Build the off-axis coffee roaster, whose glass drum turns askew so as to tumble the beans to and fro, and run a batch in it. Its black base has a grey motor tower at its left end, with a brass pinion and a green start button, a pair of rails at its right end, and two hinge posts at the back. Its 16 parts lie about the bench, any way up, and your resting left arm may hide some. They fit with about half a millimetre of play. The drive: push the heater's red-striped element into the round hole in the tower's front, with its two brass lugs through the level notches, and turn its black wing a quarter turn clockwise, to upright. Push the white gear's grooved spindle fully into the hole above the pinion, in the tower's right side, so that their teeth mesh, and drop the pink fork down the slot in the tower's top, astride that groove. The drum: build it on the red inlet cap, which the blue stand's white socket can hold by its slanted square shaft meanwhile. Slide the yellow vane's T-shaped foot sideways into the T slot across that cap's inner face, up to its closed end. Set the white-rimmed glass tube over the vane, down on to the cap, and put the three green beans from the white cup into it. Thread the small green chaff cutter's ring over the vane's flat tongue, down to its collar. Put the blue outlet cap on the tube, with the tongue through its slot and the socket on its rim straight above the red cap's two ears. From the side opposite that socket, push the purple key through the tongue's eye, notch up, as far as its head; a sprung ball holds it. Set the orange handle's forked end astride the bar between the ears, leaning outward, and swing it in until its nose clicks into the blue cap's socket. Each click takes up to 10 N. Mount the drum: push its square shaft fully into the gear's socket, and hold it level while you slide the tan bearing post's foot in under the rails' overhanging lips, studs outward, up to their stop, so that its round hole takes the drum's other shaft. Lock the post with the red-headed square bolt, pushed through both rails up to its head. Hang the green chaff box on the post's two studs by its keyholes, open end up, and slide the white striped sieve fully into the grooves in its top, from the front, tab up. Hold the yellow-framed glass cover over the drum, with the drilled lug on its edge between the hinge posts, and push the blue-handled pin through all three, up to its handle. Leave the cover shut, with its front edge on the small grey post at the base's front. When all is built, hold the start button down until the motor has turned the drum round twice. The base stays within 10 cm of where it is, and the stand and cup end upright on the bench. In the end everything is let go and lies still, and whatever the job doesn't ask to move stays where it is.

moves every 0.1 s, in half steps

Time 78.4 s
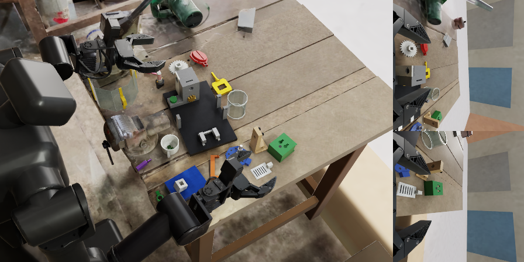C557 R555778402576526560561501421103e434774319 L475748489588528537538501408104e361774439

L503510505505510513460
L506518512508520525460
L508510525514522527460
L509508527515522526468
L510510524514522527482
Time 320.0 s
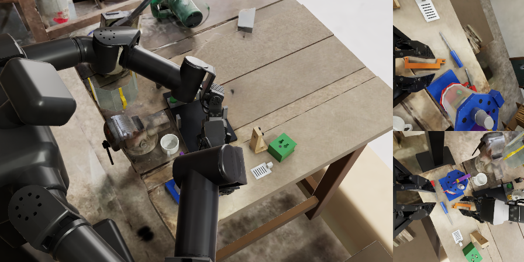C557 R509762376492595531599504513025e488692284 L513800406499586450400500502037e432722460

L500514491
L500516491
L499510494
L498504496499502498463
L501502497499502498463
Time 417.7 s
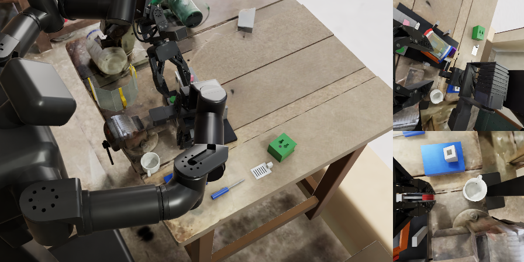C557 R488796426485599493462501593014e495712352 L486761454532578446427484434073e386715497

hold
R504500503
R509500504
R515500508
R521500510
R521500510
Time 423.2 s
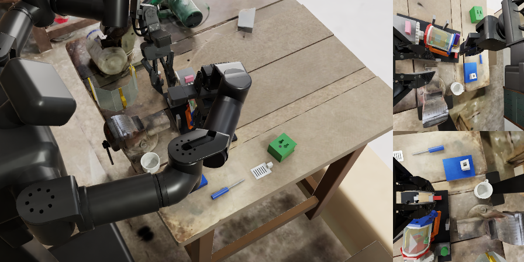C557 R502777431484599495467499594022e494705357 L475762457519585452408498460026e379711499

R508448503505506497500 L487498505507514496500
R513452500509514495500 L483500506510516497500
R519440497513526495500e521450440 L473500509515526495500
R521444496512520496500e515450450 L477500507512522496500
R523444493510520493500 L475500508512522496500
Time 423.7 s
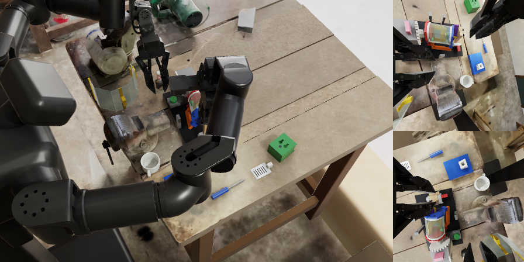C557 R505764431486599506483492598022e498695347 L469763458514589457403504478026e376709499

R522440495512528494500 L471500508515528495500
R519450497511520495500 L477500507510520497500
R506476499505506497500 L475500508512522496500
R500494500 L470502511517530494500
R501496502 L463502512517534494500
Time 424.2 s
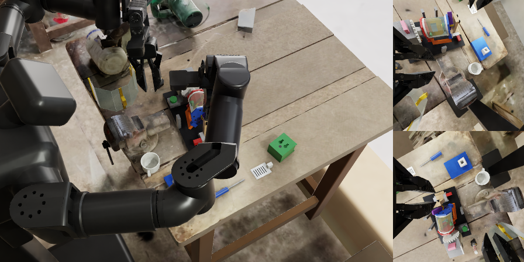C557 R508757431490599513494487599022e499691340 L463763460509593465400510500026e373708500

R501496502 L462500513517534494500
R501496502 L463500514519532493500
R501496502 L464502514519532493500
R501496502 L463502512517534494500
R501496502 L463500512518534495500
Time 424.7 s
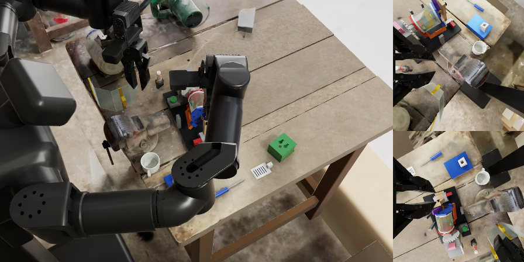C557 R508757431490599513494487599022e499691340 L453764463506598479406513533026e366707500

L463500512520534495500
L463500512519534493500
L462502513517534494500
L462502513517534494500
L463500512517534494500
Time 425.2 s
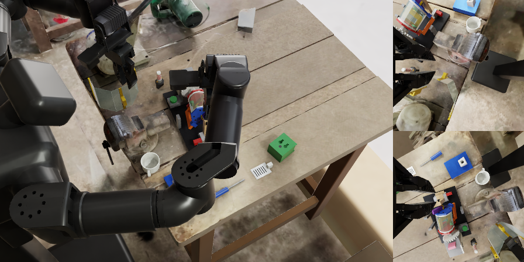C557 R508756431490599513494486599022e499691340 L442765467507600494424509565026e359705499

L464500514520534495500
L464502514520532495500
L467502510515530495500
L479500506509520495500
L489506505505512497500
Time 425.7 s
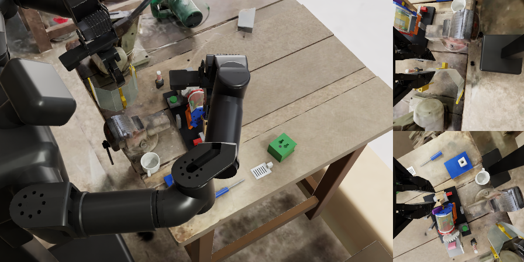C557 R508756431490599513494486599022e499691340 L435766470511599505442502581026e354704498

L493512504505510497500
L492516502504508498500
L491516500504508500500
L492514502504508500500
L491514500502508499500
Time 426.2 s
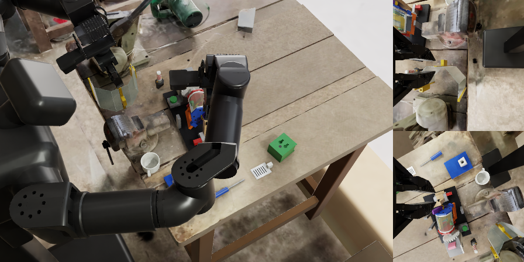C557 R508756431490599513494486599022e499691340 L434769471514599509449500586026e352704498

L492512502502506499500
L496508500
L498504496
hold
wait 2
L503524501
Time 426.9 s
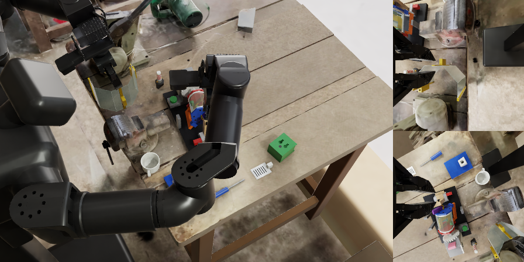C557 R508756431490599513494486599022e499691340 L433771471515598509451499587026e351704498

L505540502
L502536499
L502530499
L503528501
L503526501
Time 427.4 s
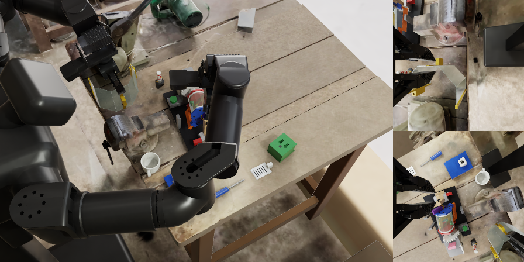C557 R508756431490599513494486599022e499691340 L434779472514599509451499587026e352706498

L503522501
L502514499
L502512499
L503514501
L501516502
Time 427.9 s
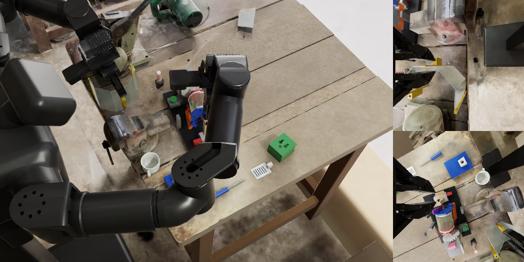C557 R508756431490599513494486599022e499691340 L435783472514599509451499587026e353707498

L501516502
L502510499500500500474
L501504497500500500474
L499500498500502500483
hold
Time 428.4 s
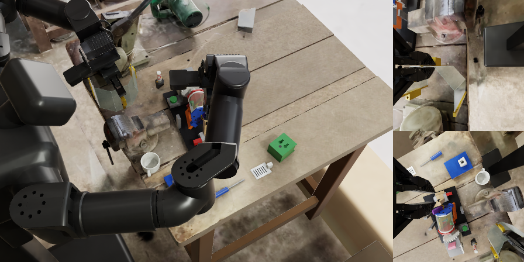C557 R508756431490599513494486599022e499691340 L435785472514599509451499587004e353707498

hold
hold
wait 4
R496490504512496510495 L501484502
R491480509522492518495 L501466502
R495480507527494522500 L514442502493496495497
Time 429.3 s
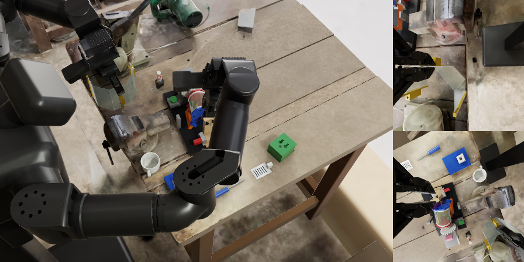C557 R507754432484597521491478597018e500692337 L434782472513599509451499587004e353707498

R493482508527494522500 L522428500487492491497
R497494504515498512500 L519452506494494492497
R497492504516498514500 L527462504487492488497
R488484508525494519500 L537458497472488485497
R496484504529496521500 L542452503469484482497
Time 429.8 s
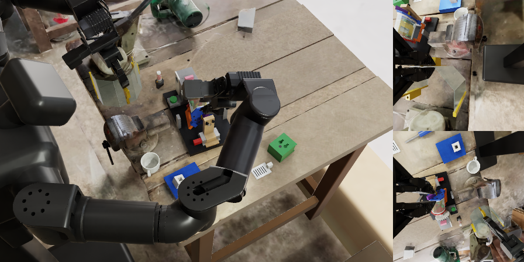C557 R505748434466585541492454588017e501698332 L441769470523597491446521581004e351704498

R492484506529496521500 L540454504470484484497
R493484508527498522500 L540456500470486484497
R492484506527498522500 L541456502470486484497
R494484505530498523500 L540456500470484484497
R495484507530500523500e494550496 L540456500469484482497
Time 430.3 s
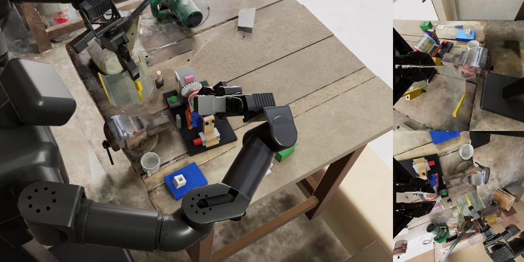C557 R503742436450563560500431573017e500707330 L451758468539586468442550564004e348703497

R495486507529500521500 L539458498469486482497
R491484509530500523500 L538460499468486485497
R491484509529502521500 L538460499468486485497
R491486509529502521500 L538460499468486485497
R490484507529502521500 L537462497468486485497
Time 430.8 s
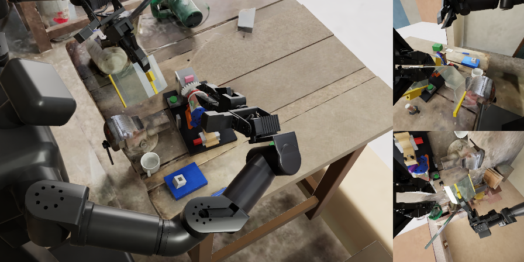C557 R501736439442534574514415551017e499718330 L461747467556567450445574538004e347703497

R491486509529502521500 L537462497468486485497
R491484509531502520500 L537462497467484488497
R491484509531504520500 L537462497466484486497
R491484509529504521500 L537462497468486485497
R493484508529502521500 L537464497468486485497
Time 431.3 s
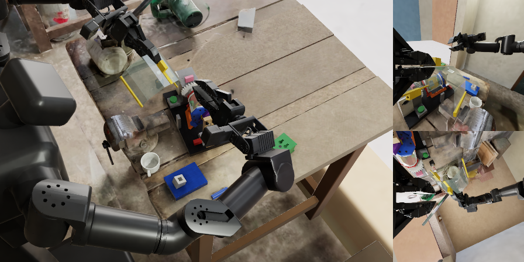C557 R499730440441502580531408525017e495727334 L471736466571541442454588507004e347704497

R494494505518502513500e479540524 L539460494468486485497
R497504504504502504500e488526506 L537466493469488487497
L523478493480494492497
L518492486489498496497
R496502502 L520490483492496497497
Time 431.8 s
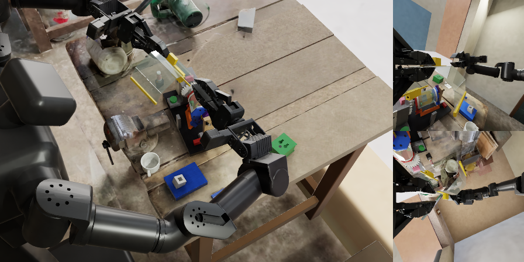C557 R499729441441496581534408520017e493732337 L478730464578524442461591487004e349706497

R496502502 L520490477494498496497
L517490480494500496497
L514494484
L513494487496498497497
Re493512504 L512492487496498496497
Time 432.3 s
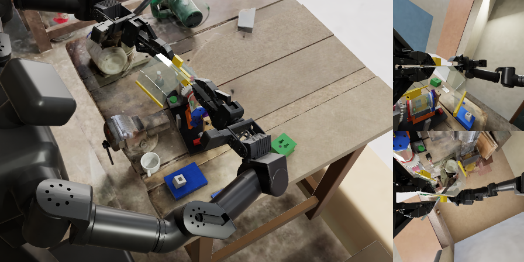C557 R499730441441496581534408521017e493732337 L482729461579521442463591483004e351707497

Re493514504 L509494487e504514500
L512496487495500498497e504514500
L506500490
L503500496
L503496501
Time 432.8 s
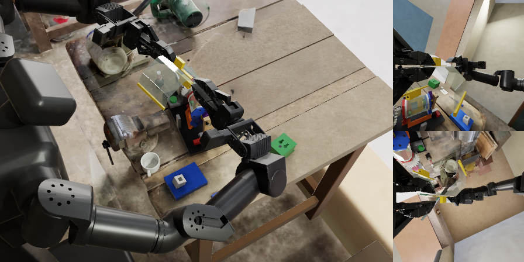C557 R499730441441496581534408521017e492734337 L483728459579518442464591480004e352709497

L502496499
L502496499
L502496499
L502496499
L502496499
L502496499
L502496499
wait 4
R486500516
R475500531
R477496525
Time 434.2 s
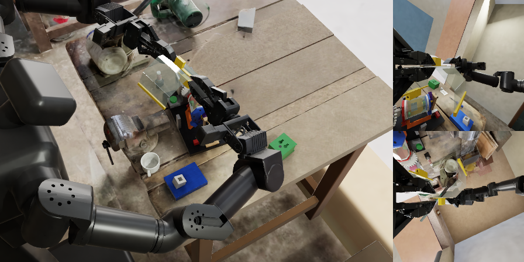C557 R496730445441497581534408521017e492734337 L483728459579518442465591480004e352709498

R481496521
R485496519
R486496516
R489498514
R494498510
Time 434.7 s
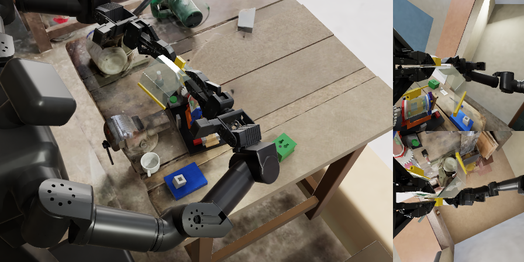C557 R492730449441496581534408521017e491735338 L483728459579518442465591480004e352709498

R494498510
R492498511
R490496512
R492496511
R496498506501500502482
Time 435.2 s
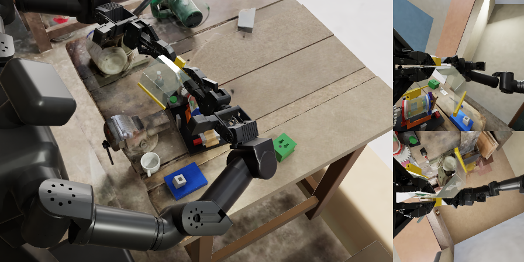C557 R490729452441496581534408521014e491735339 L483728459579518442465591480004e352709498

R498498501501500502482
R502500499500500500490
hold
hold
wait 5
L498500501501500502514
